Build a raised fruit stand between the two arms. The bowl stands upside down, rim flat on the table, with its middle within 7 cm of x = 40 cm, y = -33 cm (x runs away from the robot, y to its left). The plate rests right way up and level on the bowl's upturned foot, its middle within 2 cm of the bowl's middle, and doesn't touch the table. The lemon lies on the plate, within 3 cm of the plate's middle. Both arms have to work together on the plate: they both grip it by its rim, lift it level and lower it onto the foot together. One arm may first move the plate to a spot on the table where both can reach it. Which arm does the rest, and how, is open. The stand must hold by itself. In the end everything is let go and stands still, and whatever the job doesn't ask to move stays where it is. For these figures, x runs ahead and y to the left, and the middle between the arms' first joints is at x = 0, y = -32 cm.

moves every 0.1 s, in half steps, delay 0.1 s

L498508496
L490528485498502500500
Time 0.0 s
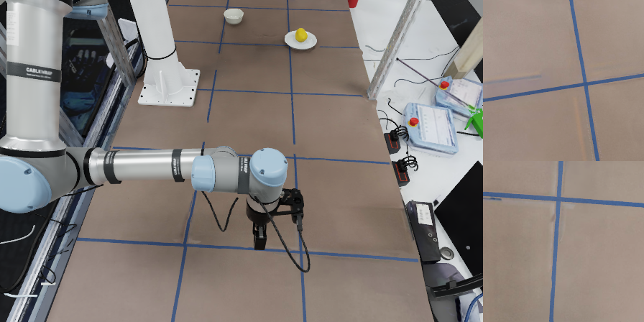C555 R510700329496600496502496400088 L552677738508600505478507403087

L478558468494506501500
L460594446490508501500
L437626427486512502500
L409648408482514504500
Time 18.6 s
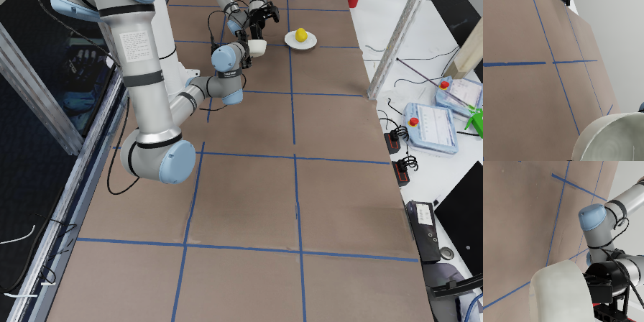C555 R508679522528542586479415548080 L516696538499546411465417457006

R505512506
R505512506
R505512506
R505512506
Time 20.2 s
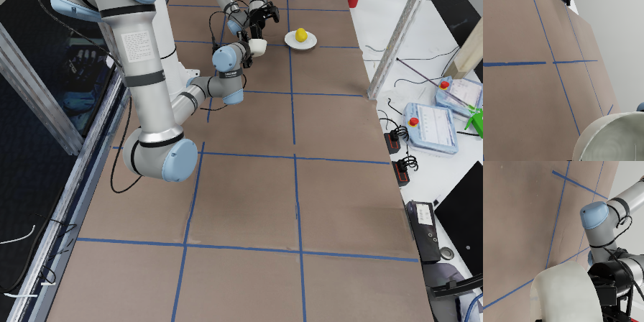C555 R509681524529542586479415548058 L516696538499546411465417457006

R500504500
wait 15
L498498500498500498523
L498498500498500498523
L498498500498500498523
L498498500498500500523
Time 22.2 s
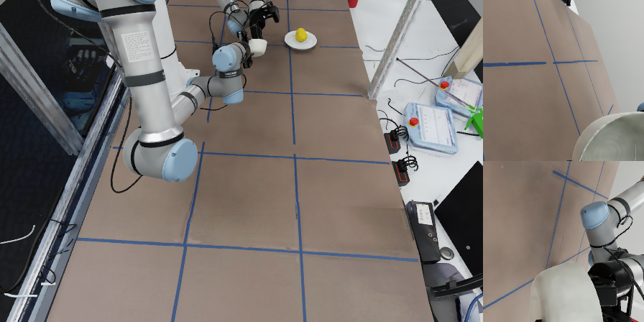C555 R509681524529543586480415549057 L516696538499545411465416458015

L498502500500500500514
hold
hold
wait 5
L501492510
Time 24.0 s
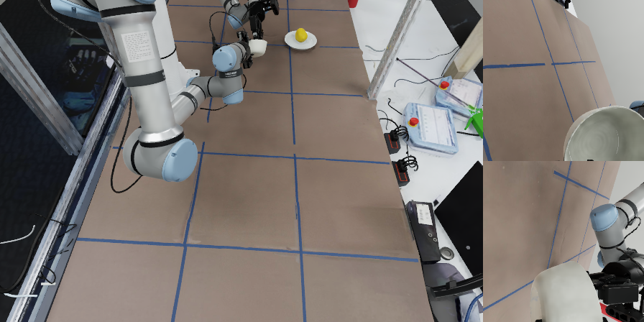C555 R509681524529543586480415549057 L516691545499546411465417458029

L502486514
L503490508
L502494504
L502494502
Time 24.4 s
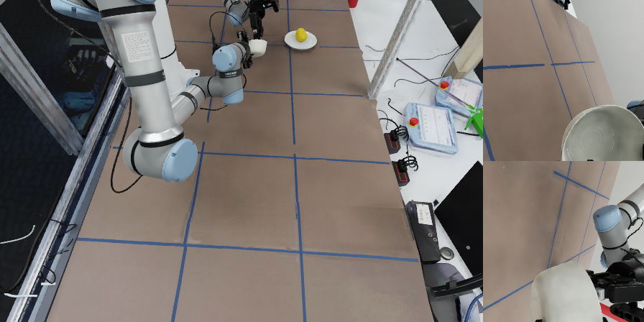C555 R509681524529543586480415549057 L516689547499546411465417458029

L502496502
hold
hold
hold
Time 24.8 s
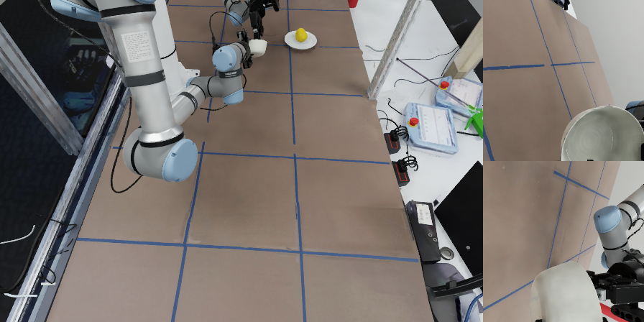C555 R509681524529543586480415549057 L516688548499545411465416458029

hold
L518518520502494504500
L569560579514476513500
L637618674525450527500
L630612664523454526500
L675650762532430535500
L635616712523444528500
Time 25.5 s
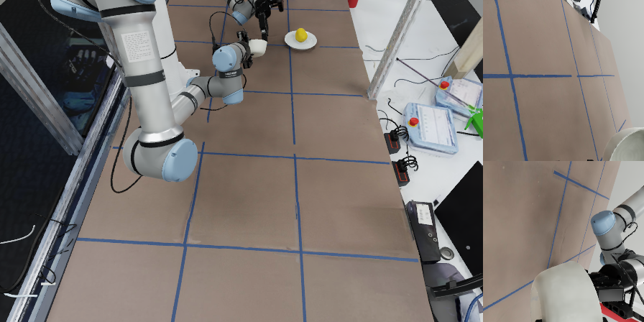C555 R509681524529543586480415549057 L528698562508552415478418447029

L599586664518456520500
L623610748521436528500
L593586699516450520500
L622616810522424530500
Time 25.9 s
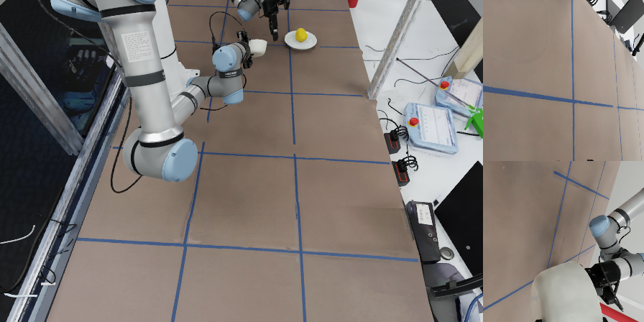C555 R509681524529543586480415549057 L543711586520561424500422437029

L593590751517438522500
L566566694514454517500
L567572752514440520500
L547554696512454515500
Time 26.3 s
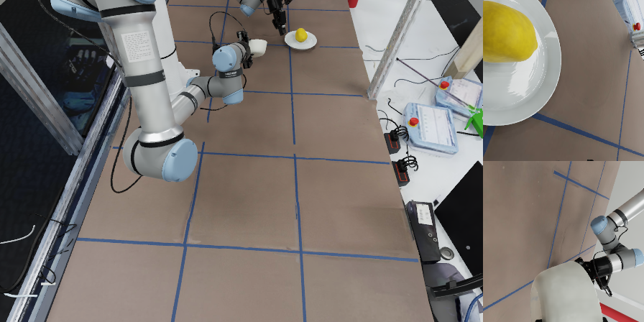C555 R509681524529543586480415549057 L555722616532569435524428435029

L549562748512442519500
L538554727510448517500
L526540674508460513500
L515528617505472507500
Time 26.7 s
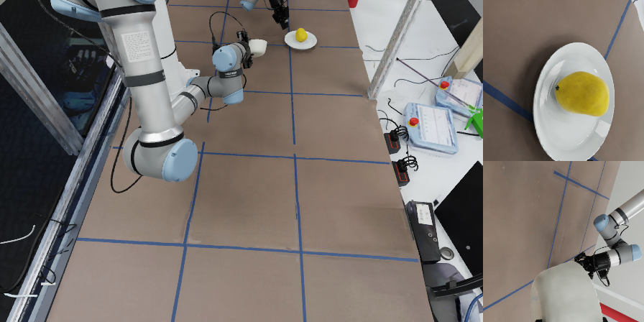C555 R509681524529543586480415549057 L561728642539575446543433439029

L508516566502484504500
L504510534502492502500
L502506518
L501504510
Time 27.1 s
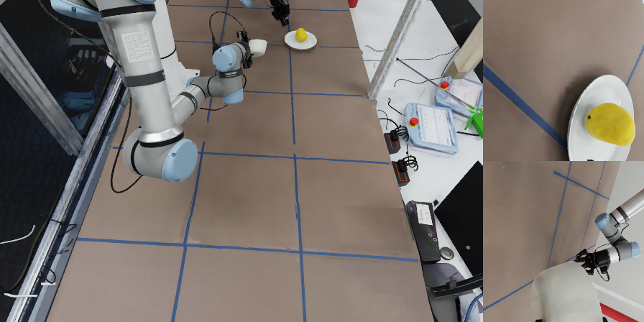C555 R509681524529543586480415549057 L562731653542576451550435442029

L501502506
hold
hold
hold
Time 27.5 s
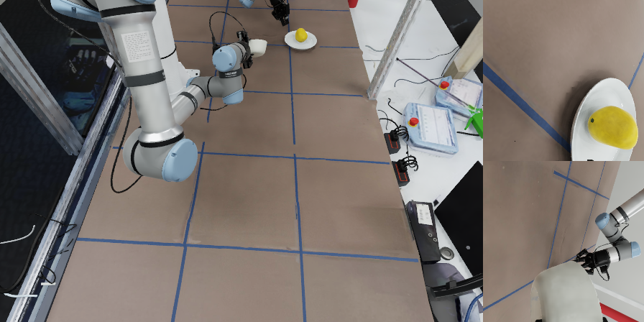C555 R509681524529543586480415549057 L562731654542577452550436442029

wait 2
R500502500500498496490
R500506500497496492490
R500508500494494487490
R500514500492492481490
R502520500489490475490
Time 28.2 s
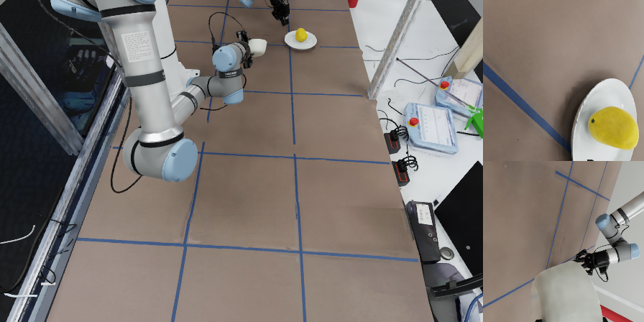C555 R509681525529543586476416549057 L562731654542577452550436442029

R502526500486486469490
R502532500486484465490
R502534500483482460490
R502536502481480456490
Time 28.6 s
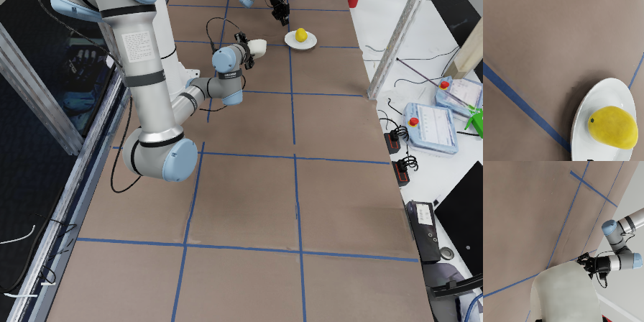C555 R509683525529543585464422552057 L562731654542577452550436442029

R502538502478478450490
R502542502476476446490
R500544502475474442490
R500546502473472439490
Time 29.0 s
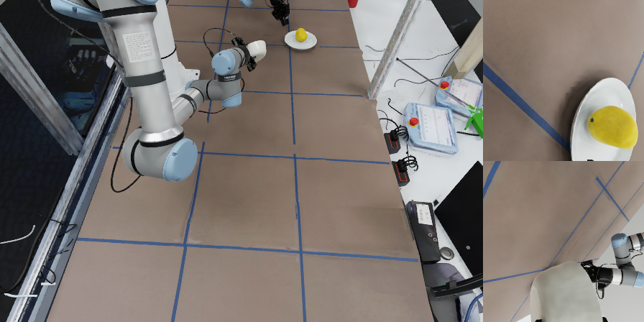C555 R509688525530544584445436554057 L562731654542577452550436442029

R500548502472470435490
R500550502470468433490
R500552500468466431490
R498552500468466429490
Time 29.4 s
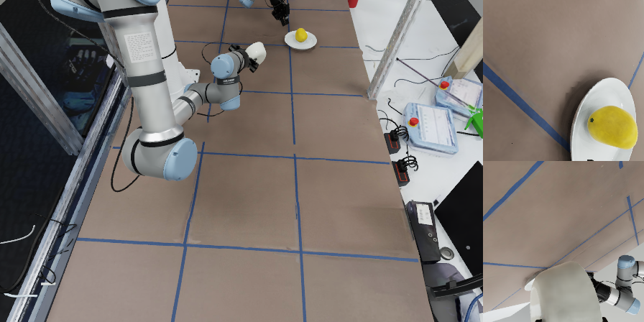C555 R509693525532546583424460551057 L562731654542577452550436442029

R498554500466464427490
R498554500466464427490
R496556500464462428490
R496556498463462426490
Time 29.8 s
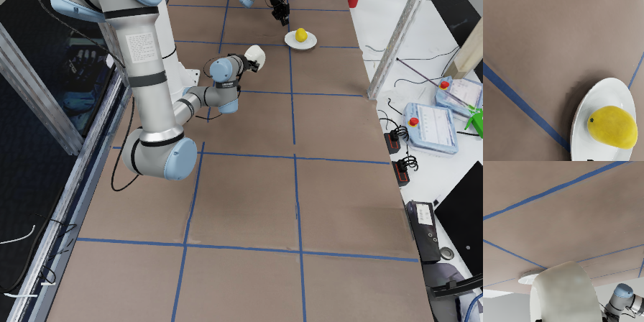C555 R508699525534547581410492542057 L562731654542577452550436442029

R496556498461462426490
R496556498461462426490
R494554499462460428490
R494554497462460428490
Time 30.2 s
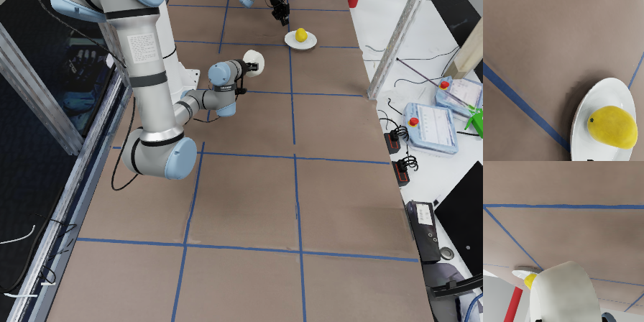C555 R508705525536549579407526526057 L562731654542577452550436442029

R494554497462460430490
R494552497464462432490
R494552497464462434490
R494550497464464436490
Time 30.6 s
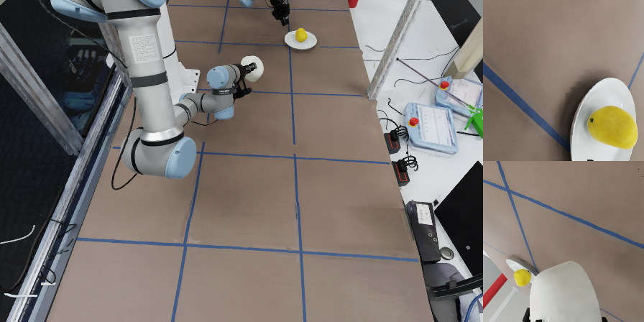C555 R507711524538550578417555504057 L562731654542577452550436442029

R492548497465464438490
R491546495465466442490
R491544495467466443490
R493542495470468447490
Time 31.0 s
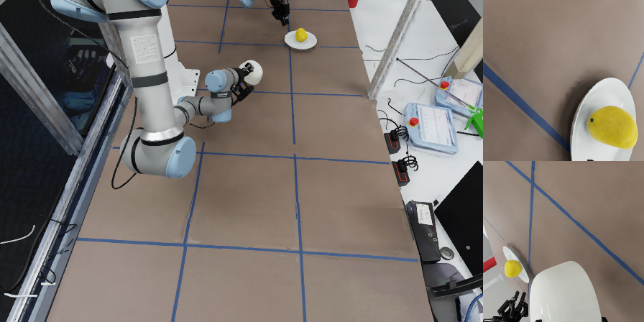C555 R506716524539551576435574483057 L562731654542577452550436442029

R493540495470470451490
R494536497473472457490
R494532497475476461490
R494528497478478464490
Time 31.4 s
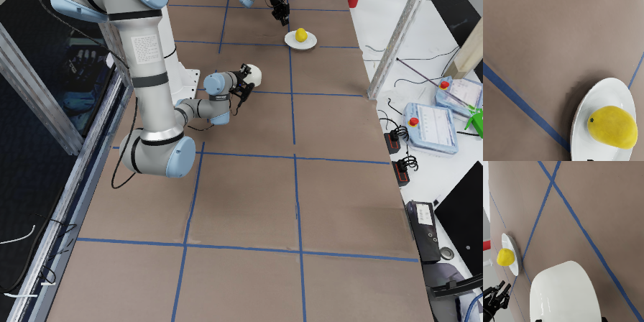C555 R505721523541552575455583467057 L562731654542577452550436442029

R496526496480480470490
R496522496485484476490
R498518498488488481490
R498514498490492487490
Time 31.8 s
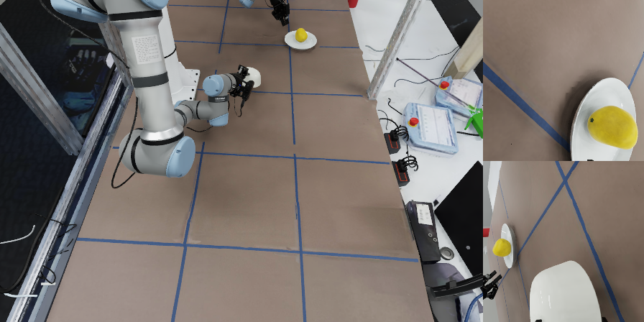C555 R504724523541553574470585456057 L562731654542577452550436442029

R498510500495494491490
R500508500497496494490
R500506500
R500504500
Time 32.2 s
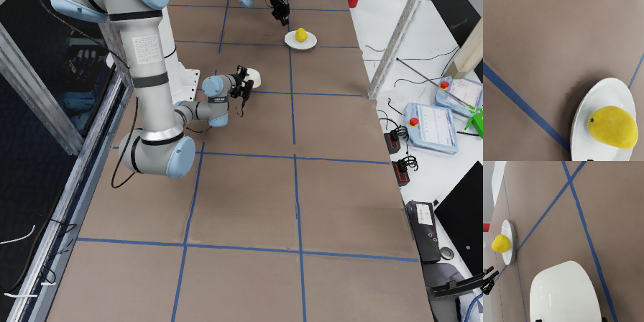C555 R504725523541553574475585453057 L562731654542577452550436442029

R500504500
hold
hold
R500514500 L504506496500500500491
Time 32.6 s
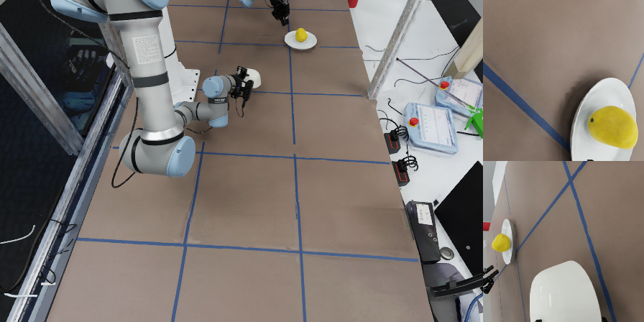C555 R504725523541553574476585453057 L562731654542577452550436442029

R500524500 L507512493500500500491
R500534500 L509518489500500500491
R500540500 L513520486
R500542500 L513522486
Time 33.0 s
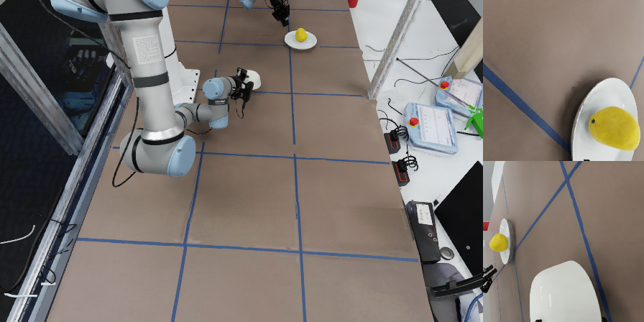C555 R504728523541553574476585453057 L563732653542577452550436442021

R500542500 L513520486
R500538500 L511518487
R500534500 L511516489
R500524500 L511516487
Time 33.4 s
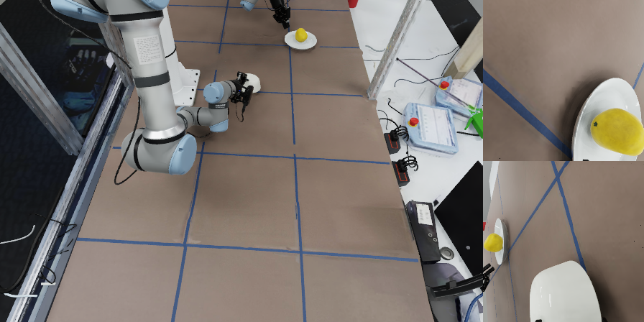C555 R504733523541553574476585453057 L564735652542577452550436442020

R500516500 L511518487
R500508500 L511518487
L509516489
L509516489
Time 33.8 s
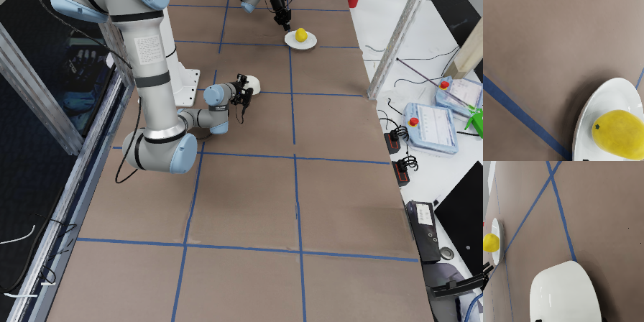C555 R504735523541553574476585453057 L566737650542577452550436442020

L509514491
L507512491
L507512491
L507510491
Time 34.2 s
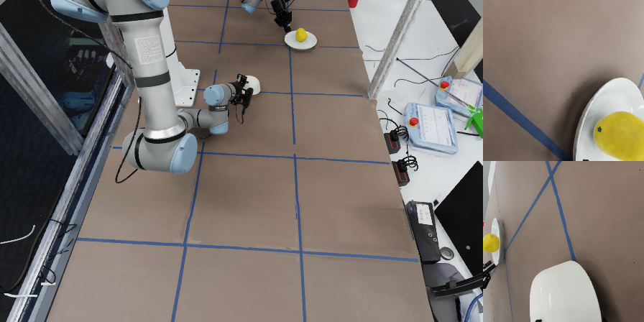C555 R504735523541553574476585453057 L567739649542577452550436442020

L507510493
L505508493
L505506493
L504506496
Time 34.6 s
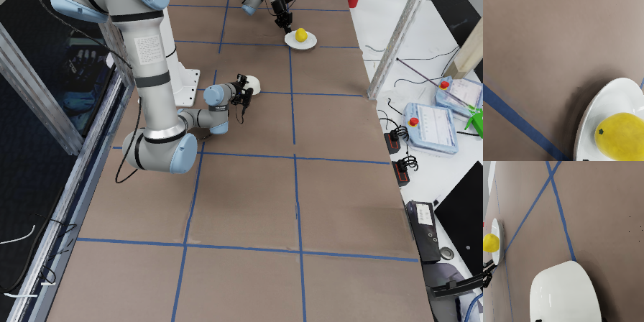C555 R504735523541553574476585453057 L567740648542577452550436442020

L504506496
L504506496
L504506496
L504506496
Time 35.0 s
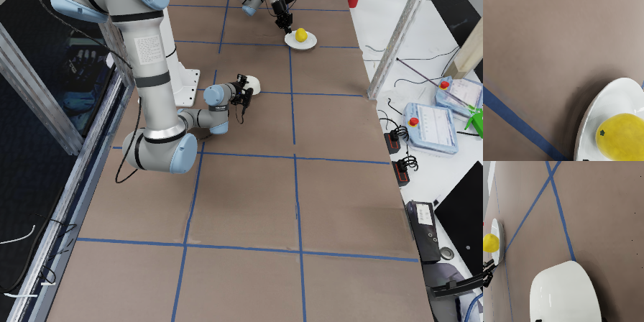C555 R504735523541553574476585453057 L568741648542577452550436442020

L505506493
L505506493
L505506493
L504504496
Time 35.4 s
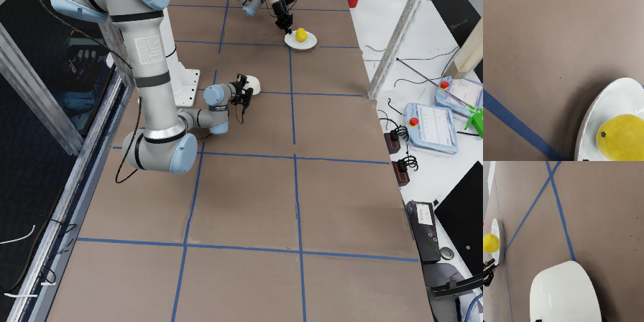C555 R504735523541553574476585453057 L568742647542577452550436442020

L504504496
L502502498
hold
hold
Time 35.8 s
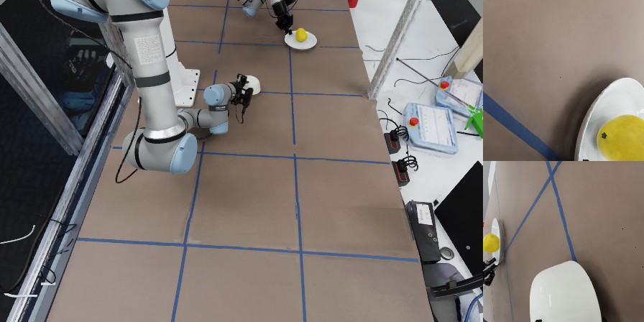C555 R504735523541553574476585453057 L568742647542577452550436442020

hold
R500500500500500500515 L500500498498500500479
R500500500500500500515 L500500498500500500479
R500500500500500500515 L500500500500500500479
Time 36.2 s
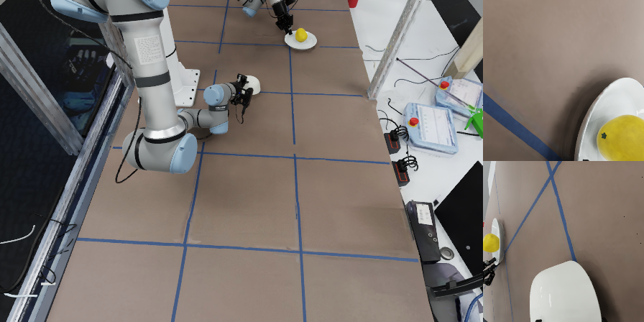C555 R504735523541553574476585453057 L569742647542577452550436442020

R500500500500500500515
R500500500500500500512 L500500500500500500492
L500500502500500500495
L500500502500500500495
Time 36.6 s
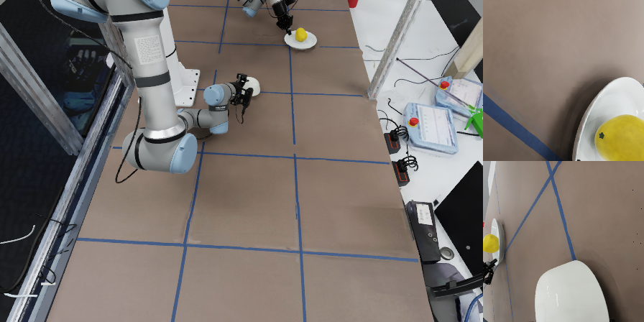C555 R504735523541553574476585453072 L569742647542576451550436442004

L500500502500500500495
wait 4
R497500494 L489500495500502500495
R495498489 L479496490500506500495
R492498483 L468494486500508500495
R490496479 L460494480500512500496
R487496477 L455492477500514500496
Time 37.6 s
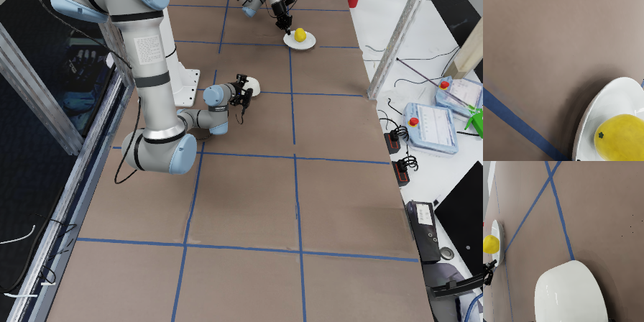C555 R503735522541553574475585453072 L567742646542576451549436441004

R487496477 L453490475500514500496
R485496478 L453490475500514500496
R488498479 L461490478500512500496
R488490479 L461492478500512500496
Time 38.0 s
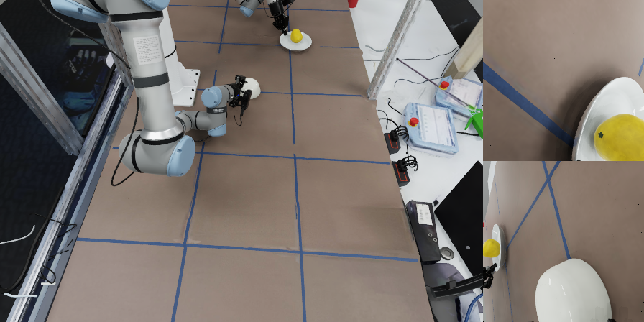C555 R502735519541553574475585453072 L562741644539577449546436439004

R487484477 L461494476500512500496
R487478477 L457496475500512500496
R485474476 L455498475500512500496
R485472476 L455498473500514500496
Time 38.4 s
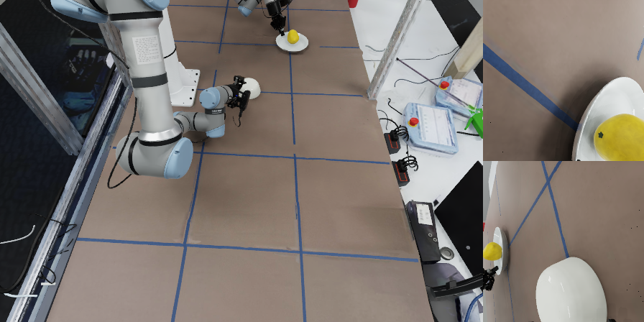C555 R501733516541553574475585453072 L557741641536577447543436436004

R485470474 L455498473500514500496
R485470474 L455498473498514500496
R488476479 L461498478498512500496
R492474485498500500460 L461498478498512498496
